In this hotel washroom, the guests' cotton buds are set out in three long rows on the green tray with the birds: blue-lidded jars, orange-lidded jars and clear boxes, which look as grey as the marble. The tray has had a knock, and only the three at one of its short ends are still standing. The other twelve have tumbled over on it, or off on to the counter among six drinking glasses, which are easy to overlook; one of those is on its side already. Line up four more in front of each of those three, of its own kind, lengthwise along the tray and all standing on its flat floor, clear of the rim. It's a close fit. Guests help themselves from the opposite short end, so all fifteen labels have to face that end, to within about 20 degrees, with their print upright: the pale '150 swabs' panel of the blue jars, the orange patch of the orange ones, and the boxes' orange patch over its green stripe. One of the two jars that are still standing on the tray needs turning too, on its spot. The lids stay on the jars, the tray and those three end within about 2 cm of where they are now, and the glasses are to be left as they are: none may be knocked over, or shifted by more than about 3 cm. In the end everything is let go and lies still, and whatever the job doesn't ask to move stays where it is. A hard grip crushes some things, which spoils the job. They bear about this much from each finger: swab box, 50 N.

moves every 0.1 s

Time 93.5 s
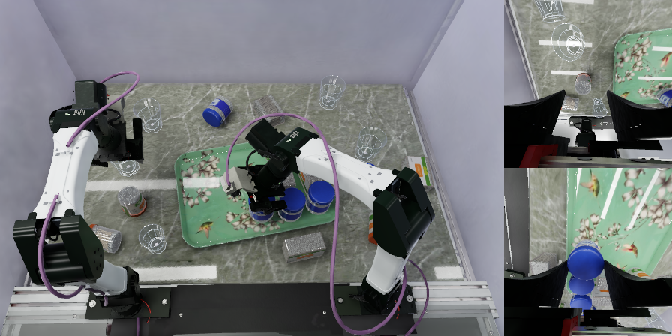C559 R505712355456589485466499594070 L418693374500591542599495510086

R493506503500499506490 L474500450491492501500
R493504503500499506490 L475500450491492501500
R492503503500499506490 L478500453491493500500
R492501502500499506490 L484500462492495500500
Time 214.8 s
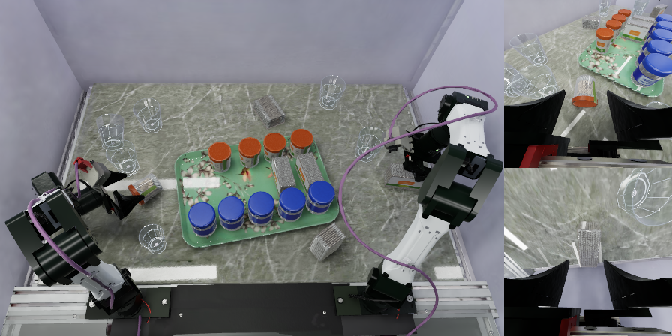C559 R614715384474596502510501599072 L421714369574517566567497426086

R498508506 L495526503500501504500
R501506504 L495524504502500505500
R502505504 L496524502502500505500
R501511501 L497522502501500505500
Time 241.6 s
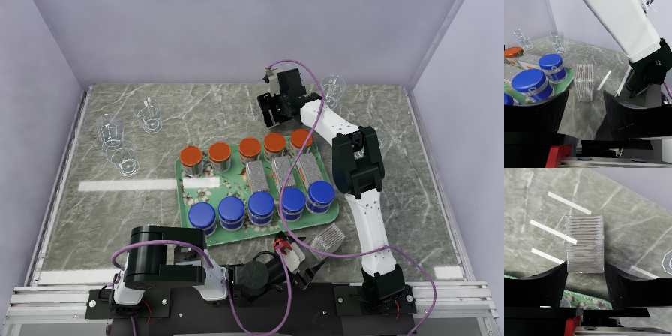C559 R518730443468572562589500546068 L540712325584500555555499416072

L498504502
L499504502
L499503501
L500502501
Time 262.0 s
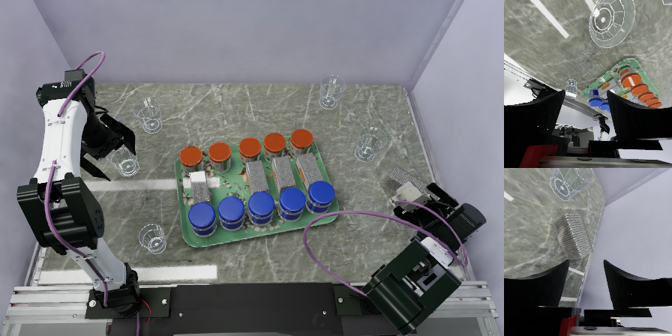C559 R617716366499534594561425528072 L416694372499600510559493581086

hold
R496501497499504504500
R491503494497508507500
R490497494496513511500
R491496494495518515500
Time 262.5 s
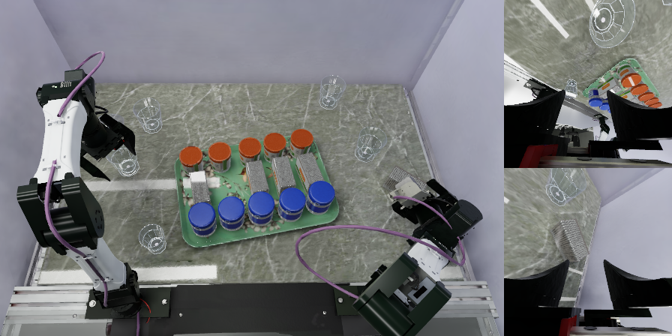C559 R615711367503532595563426523072 L416694372499600510559493581086

R495502493492523521500
R499504494491526523500
R504503495490529523500
R505503495491530523500
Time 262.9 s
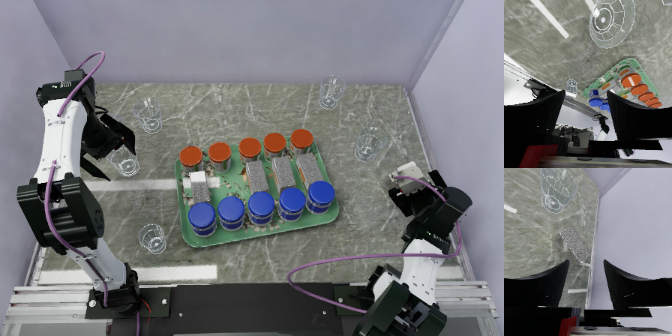C559 R612708368512536592576437515072 L416694372499600510559493581086

R507503495491531522500
R508502495492532521500
R508503496492533520500
R508504496492533518500
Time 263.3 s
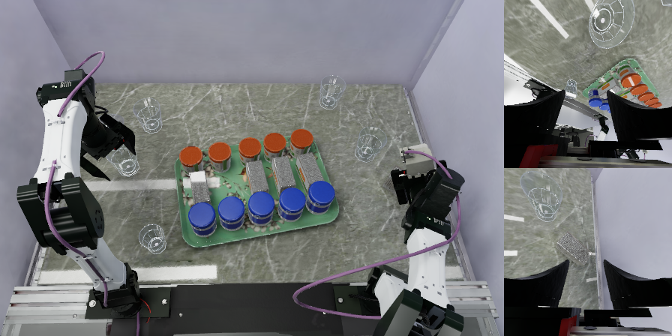C559 R612704371527545585589455496072 L416694372499599510559493581086

R508505495493533517500
R509506494493534516500
R509503494495534515500
R509503495496534514500
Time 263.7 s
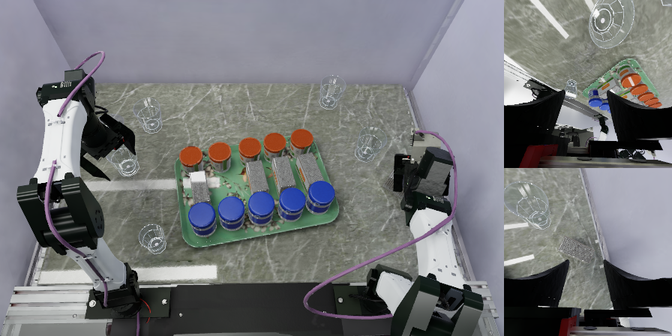C559 R612703373540555574591469474072 L416694372499599510559493581086

R508504495497533512500
R508505494497533511500
R507505494498533511500
R508505493498534510500
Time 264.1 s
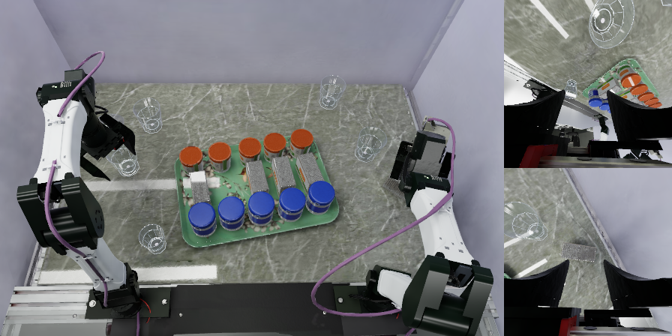C559 R612703375551561561584480450072 L416694372499599510559493581086

R507505493499534509500
R507506492499534509500
R506507490499534508500
R507506489498534508500
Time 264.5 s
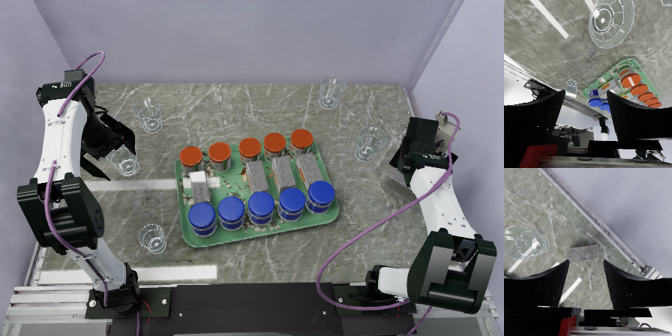C559 R612703377559566546568490427072 L416694372499599510559493581086

R506506488498533507500
R506506488498533507500
R506506486497533506500
R506506484497533506500
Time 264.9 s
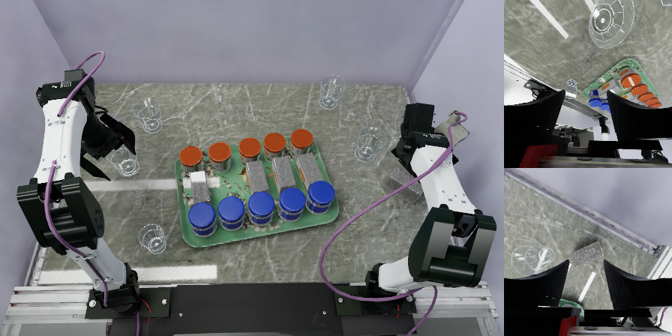C559 R613703379563572531545499411072 L416694372499599510559493581086

R506506483496533505500
R505506482496533505500
R505505481495533505500
R505505481495532505500
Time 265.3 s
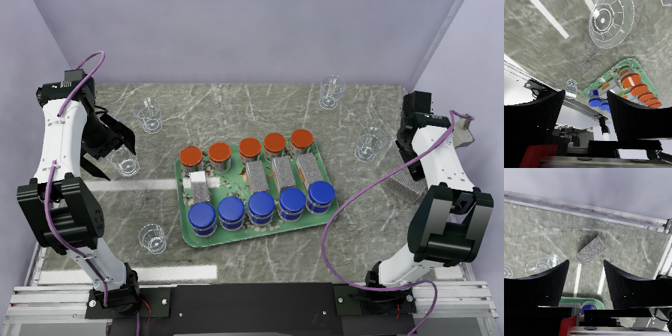C559 R612703381562577515518504402072 L416694372499599510559493581086

R506505479494532505500
R505506479494532505500
R505508479493532506500
R503510479493532507500
